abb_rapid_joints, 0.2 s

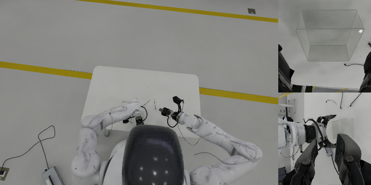R joints -21 -28 -14 -107 42 2 9, 428 -103 236, 44 73 -52, 9 -62 -78, 28. L joints 38 -73 -5 -67 -140 20 60, 411 51 54, 3 -13 -99, 96 26 0, 120. Camera 26 37 1359, 42 3 -91, 10 -99 2
T_ROB_R: MoveAbsJ [-20.8,-27.9,-14.1,-106.8,42.4,1.7,8.6], vmax, fine, tool0;
T_ROB_R: g_MoveTo 28.4;
T_ROB_L: MoveAbsJ [38.0,-73.4,-4.7,-67.4,-140.3,20.2,60.0], vmax, fine, tool0;
T_ROB_L: g_MoveTo 119.8;

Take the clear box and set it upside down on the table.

T_ROB_R: MoveAbsJ [-20.2,-27.6,-14.1,-107.0,42.1,2.0,9.0], vmax, fine, tool0;
T_ROB_R: g_MoveTo 29.7;
T_ROB_L: MoveAbsJ [37.5,-68.9,-6.0,-73.9,-141.3,19.7,60.0], vmax, fine, tool0;
T_ROB_L: g_MoveTo 120.2;
